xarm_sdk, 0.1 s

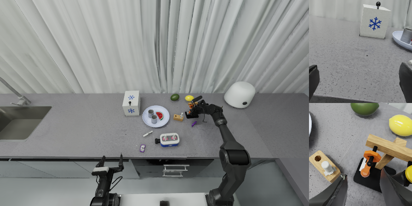R 502 -249 143, 65 24 -72, 45 -89 11, 38. L 194 290 86, 98 1 -18, 2 -100 7, 99. Camera -64 31 822, 69 0 -73, -2 -100 -2
right.set_servo_cartesian([502.4, -249.3, 143.0, 171.4, -43.2, 32.7])
right.set_gripper_position(327)
left.set_servo_cartesian([194.4, 289.5, 86.0, 158.6, -79.1, 22.1])
left.set_gripper_position(850)

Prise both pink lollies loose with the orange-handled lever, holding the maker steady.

right.set_servo_cartesian([515.2, -251.3, 115.9, 171.2, -43.4, 32.6])
right.set_gripper_position(325)
left.set_servo_cartesian([194.4, 289.5, 85.8, 158.5, -79.1, 22.3])
